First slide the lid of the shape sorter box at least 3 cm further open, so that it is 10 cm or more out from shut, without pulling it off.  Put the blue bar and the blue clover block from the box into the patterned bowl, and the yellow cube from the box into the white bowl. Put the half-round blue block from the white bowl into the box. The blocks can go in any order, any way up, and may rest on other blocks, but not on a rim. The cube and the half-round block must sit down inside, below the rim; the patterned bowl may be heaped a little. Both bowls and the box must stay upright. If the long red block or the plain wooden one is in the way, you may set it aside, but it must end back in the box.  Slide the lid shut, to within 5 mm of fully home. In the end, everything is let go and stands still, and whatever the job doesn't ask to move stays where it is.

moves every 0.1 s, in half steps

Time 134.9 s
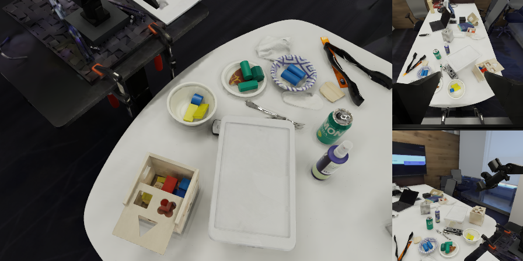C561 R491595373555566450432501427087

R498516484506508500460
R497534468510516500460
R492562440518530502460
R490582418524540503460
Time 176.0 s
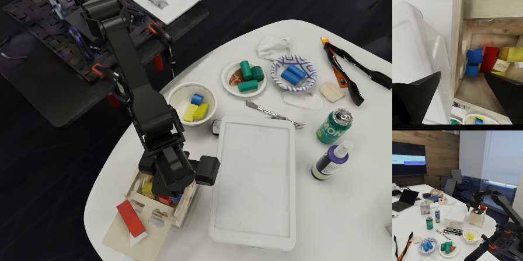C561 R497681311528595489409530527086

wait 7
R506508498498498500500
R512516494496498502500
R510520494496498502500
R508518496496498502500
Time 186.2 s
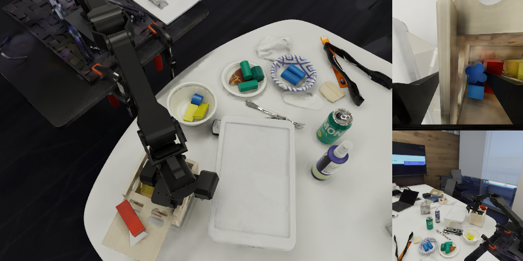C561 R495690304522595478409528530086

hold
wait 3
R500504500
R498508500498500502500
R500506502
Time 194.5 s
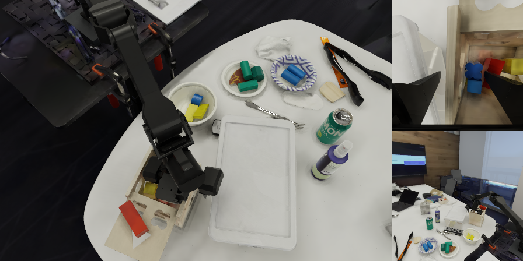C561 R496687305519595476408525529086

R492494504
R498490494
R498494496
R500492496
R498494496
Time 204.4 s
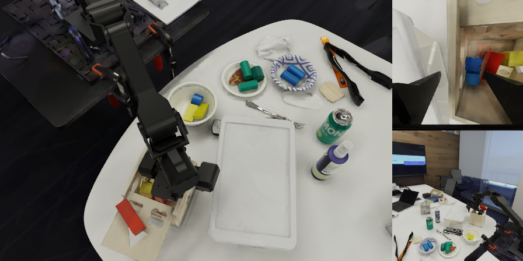C561 R495685308521596483408525530086

hold
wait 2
R500516502
R500532504502498502500
R498540504
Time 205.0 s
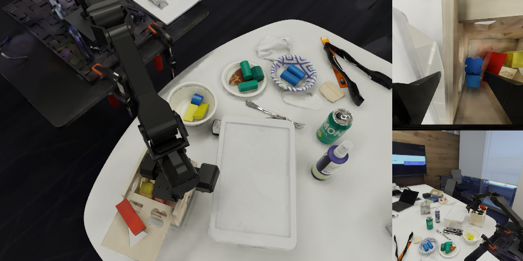C561 R495687308521596483408525530086

R500534502
R498518500500502502500
R494506502
R490506504502502506500
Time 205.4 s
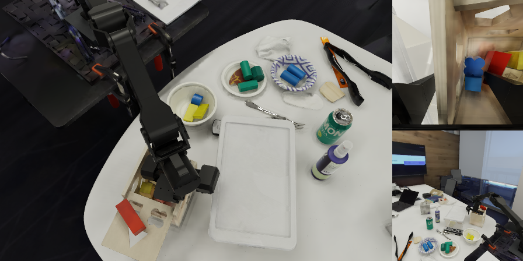C561 R495690309520597484407524529086

R490506504502502508500
R496496496498502504500
R502488488494502498500
R500482484494502496500
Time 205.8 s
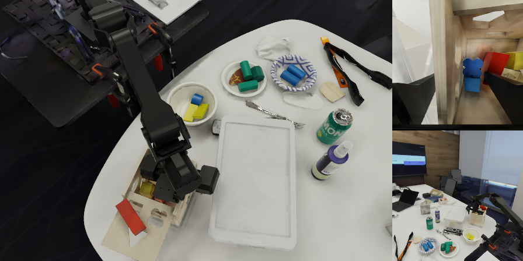C561 R495690308518597483407522530086

R498482484494500496500
R498490490
hold
hold
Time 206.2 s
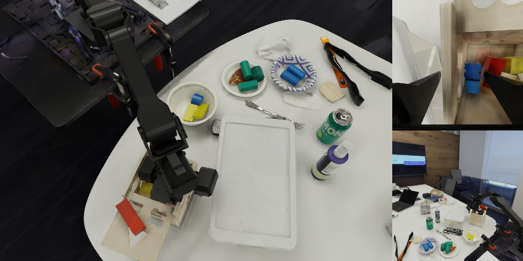C561 R494688306519596480408525530086

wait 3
R500506498
R500514498
R504512496498500500500
R510506498
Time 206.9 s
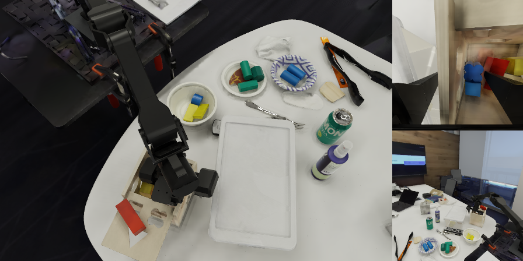C561 R495690305519596479408525529086

R510500496496500500500
R510500496
R506496496496500500500
R506490498
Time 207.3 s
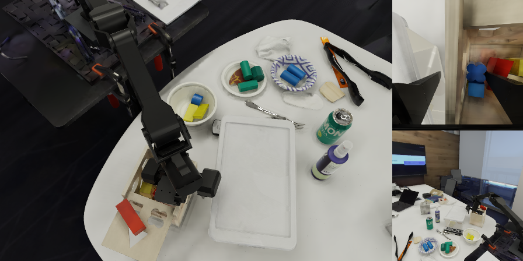C561 R496690305519596478408525529086

R508486498498500498500
R512482496496500496500
R514482496496500494500
R514482496496498492500
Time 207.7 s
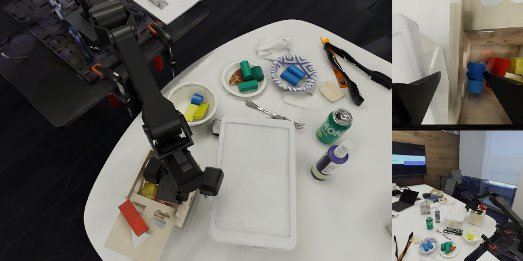C561 R498687304521595476408528528086

R516482496498498492500
R518482494498498490500
R512488494498498494500
R504496498
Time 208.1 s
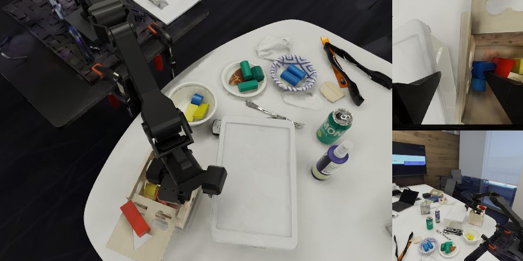C561 R500684303526593475409533527086

hold
R500500500
hold
R494502502502502500500
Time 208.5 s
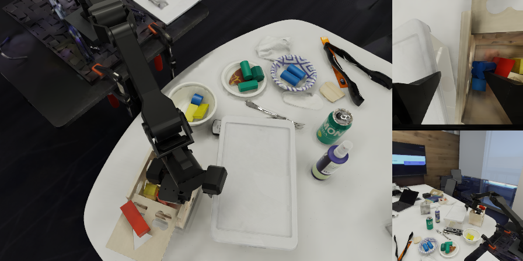C561 R500684304526593475409533527086

R490498502
R474502491498510510500
R459508481494516518500
R466504487498512512500
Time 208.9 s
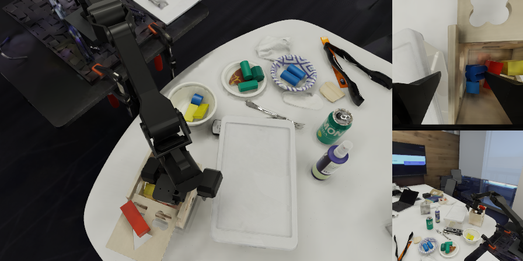C561 R495684302518594472409527532086

R478502499504504502500
R484500504506500496500
R484500504506500498500
R482500504506500498500
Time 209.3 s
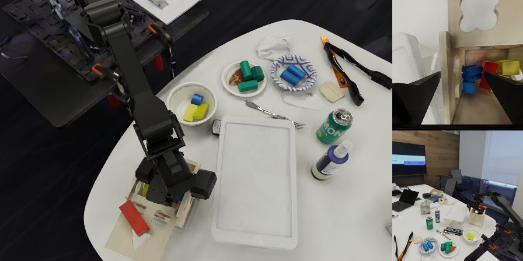C561 R493684302520595475410527533086

R482502506508500498500
R488502502
R494502500
hold
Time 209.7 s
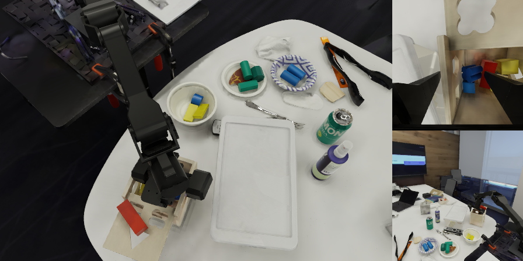C561 R491684303521595478410527534086

hold
hold
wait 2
R496500498500506500500
R496502496500510500500
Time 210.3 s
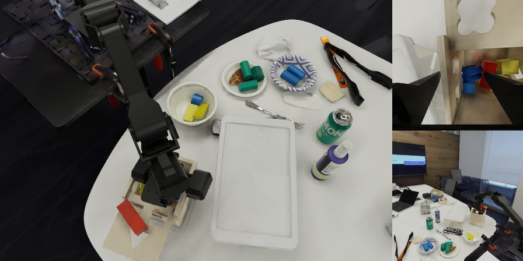C561 R491684303520595477410527535086

R504480502496494502500
R514460508492476506500
R504436514490454512500
R490420518490440518500
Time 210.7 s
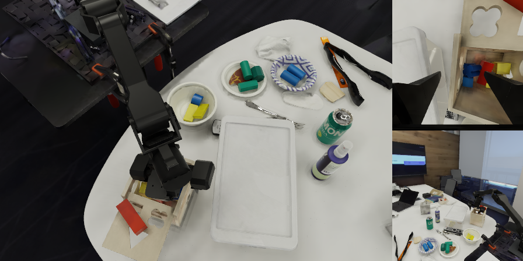C561 R492678304520595477405525521086

R482442514490432518460
R488470510490430514460
R492490506490430510475
R492496508490430508500
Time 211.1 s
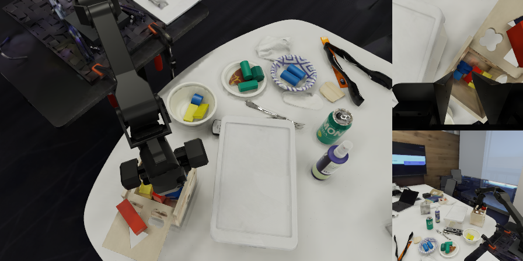C561 R488671307522596482407515467043

R494500506488430508509
R496506504488432508500
R502528500486430508500
R506548500486430506500
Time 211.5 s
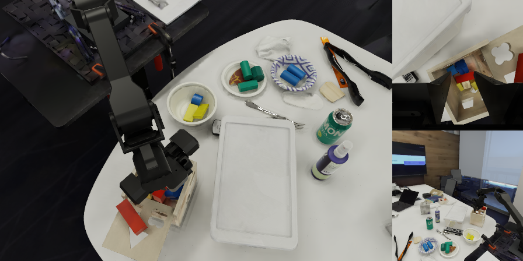C561 R487675307526596487434508426044

R506548500488446504500
R504536498492462502500
R504514498496484500500
R504500498498494498500
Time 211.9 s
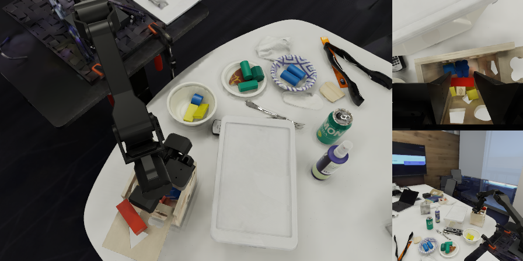C561 R487681308528595489453504412044

R504496498
R502496498
R504494498
R502498500
R502496498
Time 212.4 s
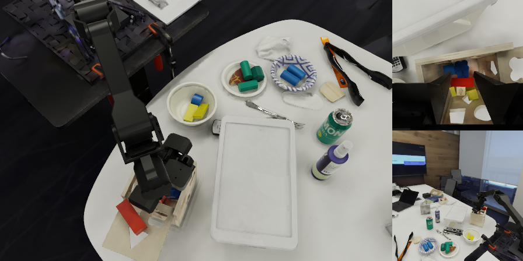C561 R487681307529595489453504412044

hold
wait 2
R508516498500504500500
R514534496502508500500
R510536496502506500500
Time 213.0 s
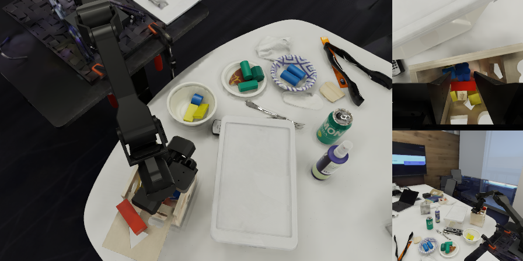C561 R489685307529595489450505414044

R504528496
R502514498
R500504498
hold
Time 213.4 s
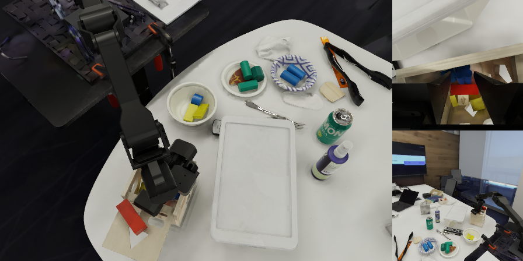C561 R489687307529595489449505414044

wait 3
R498502500500500500496
R496502498
R496506500
R500508498
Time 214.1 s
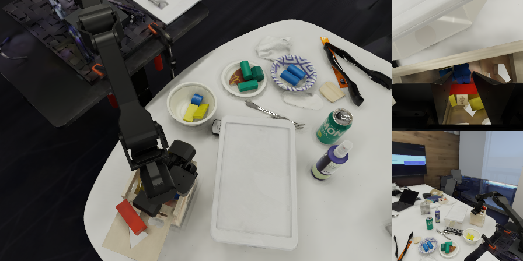C561 R488688307528595489449505414039

R500514500
R500512500
R500510502
R500508504
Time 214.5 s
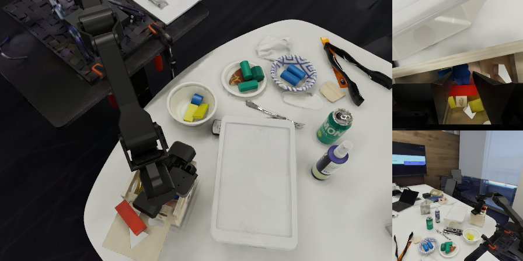C561 R489689306529595488449505414039

R500506504
R500506504
R500506502
R498508504
R502506502
R500506504
R500504502
R500506502
R502504502
R500506502
R500506502
hold
R500504502
R498506502
R500506504500500500495
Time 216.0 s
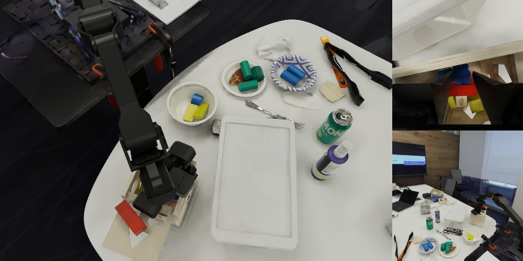C561 R489689306529595488449505414039

R498506502500500502495
R500504502502500502495
R502506504
R500506504
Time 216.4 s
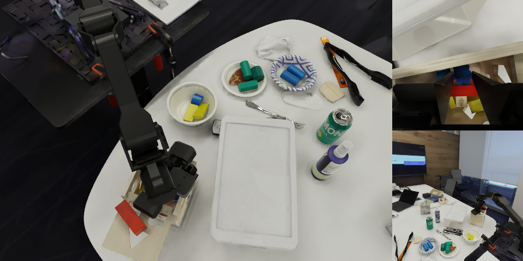C561 R489689306529595488449504414035

R500506504
R500506502
R500506504
R500504502
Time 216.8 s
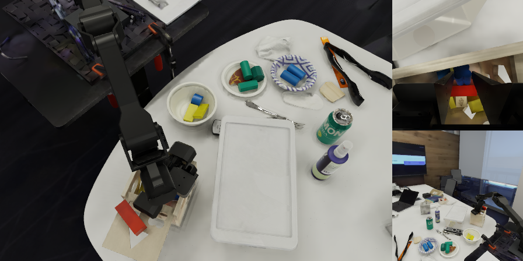C561 R489689306529595488449504414035

R500506504
R500506502
R498506504
R500504502
R500504502
R498508504
R498506502
R500504504
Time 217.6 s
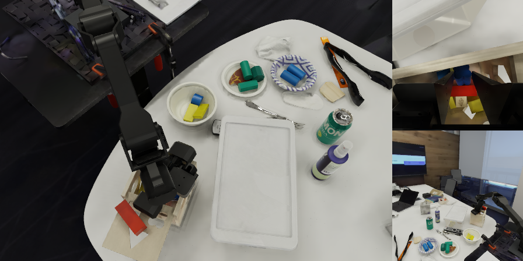C561 R489689306529595488449504414035

R500504504
R498506504
R498500502
R500494504
R500490502
R498488500
R498480500
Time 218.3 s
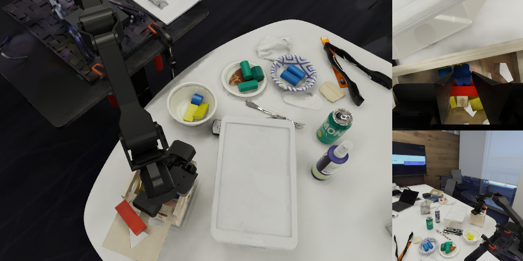C561 R488688307528595489449505414035

R494474500
R492470502
R492472500
R496484500
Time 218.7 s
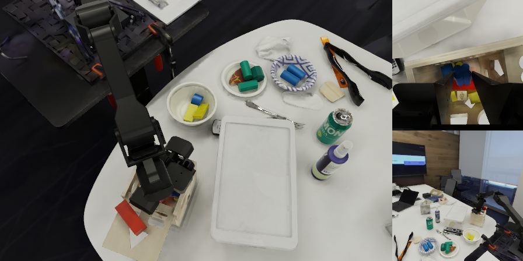C561 R487684307528595489449505414035

R500490498
R500494498
R500494498
R500496498
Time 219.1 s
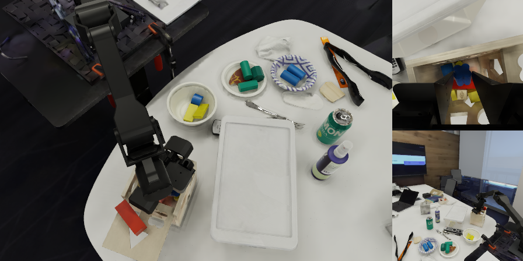C561 R487684308528595489449505414035

R502492496
R502492498
hold
hold
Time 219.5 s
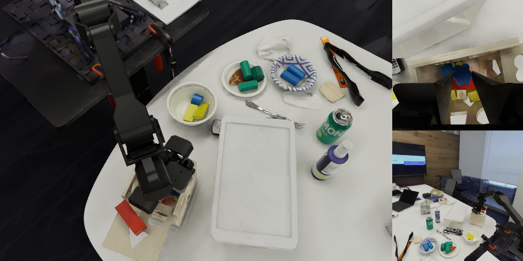C561 R487683307528595489449505414035

hold
hold
R494480504
R490460506
R490444510
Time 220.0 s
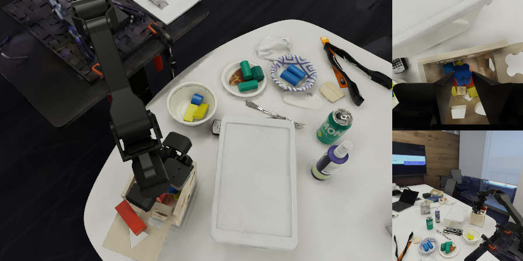C561 R486678308528595489449505414035

R490438510
R494432514
R498424516498500498500
R500424516
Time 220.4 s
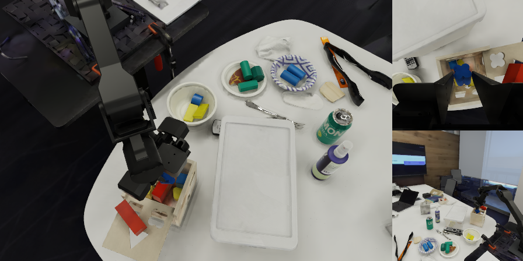C561 R485664310529595488449504414035

R504426518
R519446537498496500500
R537460553498494498500
R558486576498492498500
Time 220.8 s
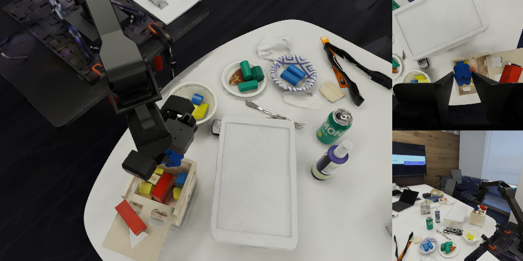C561 R490654318530595488452504412035

R568500586498492498500
R572504590498492498500
R572502588498492496500
R572502588498492496500
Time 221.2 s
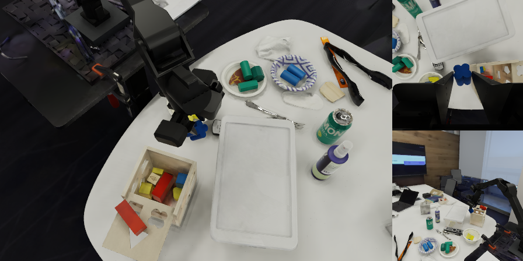C561 R504654336533594488458503410035

R572502588498492498500
R572504590500492498500
R574502590498490496500
R572500588498492496500
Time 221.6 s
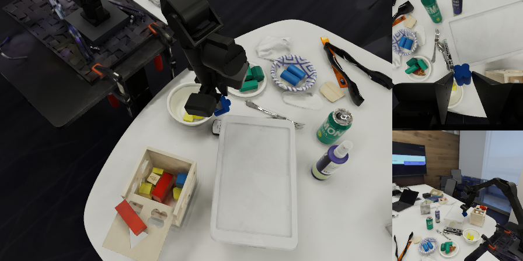C561 R518654354536593489463503407035

R572502590498492498500
R572502588498492498500
R572506590498490498500
R570512588498492496500
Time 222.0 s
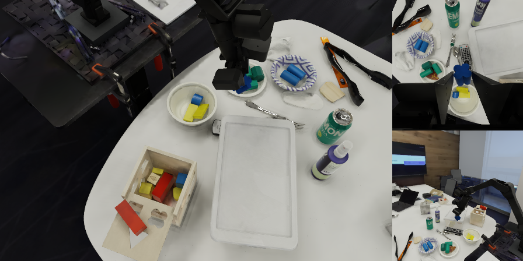C561 R533654371538592490469502405035

R570516588498492496500
R568520584498492498500
R568524582498492498500
R566528580498494498500
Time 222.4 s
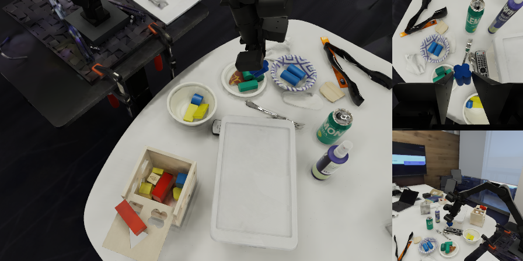C561 R546659388540591491475501403035

R566534582498494498500
R566538580498492498500
R566538580496492496500
R564538580496492496500
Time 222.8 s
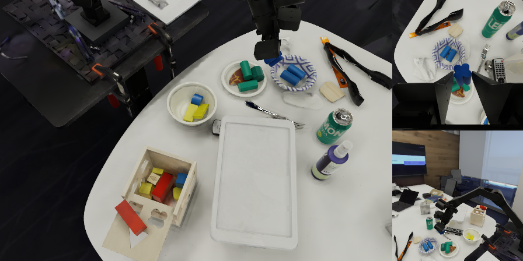C561 R559667404542590491480499402035

R566538580496492496500
R550530561
R535520543
R518508518
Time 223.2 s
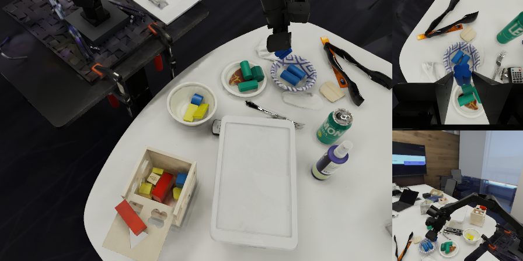C561 R568672415544589491483498401035

R506504506
hold
hold
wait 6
R504510492498508496500
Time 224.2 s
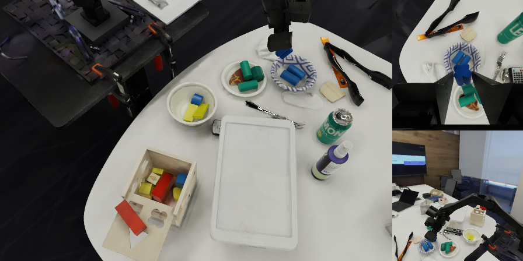C561 R569672416544589490483498402035

R510516484498518492500
R517532472494534488500
R525540461492548482500
R527546457493554480500
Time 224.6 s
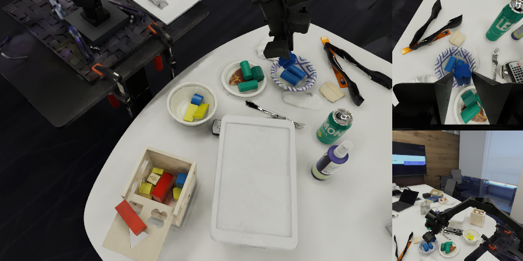C561 R572679409548584474458496409035

R527544457493552480500
R521540467494540484500
R517536476496528488500
R510530488498514494500
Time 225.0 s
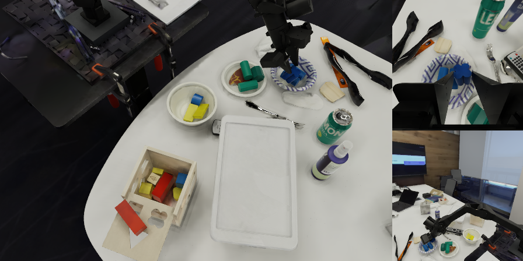C561 R576687403547578458436497423035

R504526494
R504524500
R502526498
R502516498
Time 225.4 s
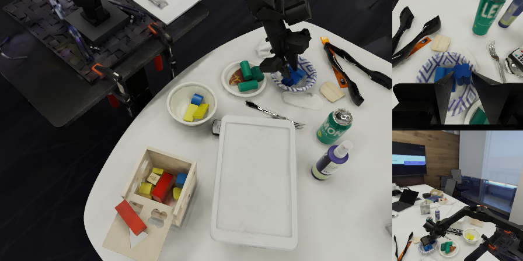C561 R577692403547577458436497424035

R502504500
R500500500500500500515
R498500498500500500515
R500500500500500500508
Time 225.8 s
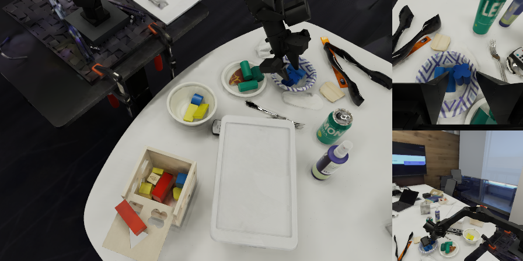C561 R577693403547577458436497424053

hold
hold
hold
hold
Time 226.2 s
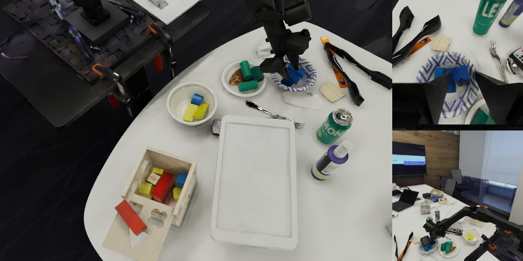C561 R577692403547577458436497424049

hold
hold
hold
hold
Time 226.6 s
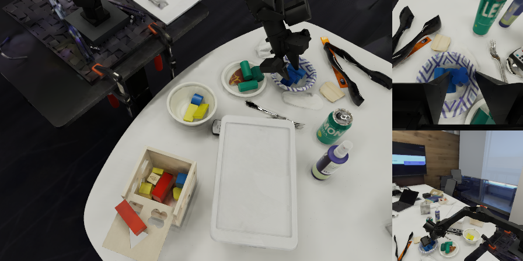C561 R577692403547577458436497424049

hold
hold
hold
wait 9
R498484502
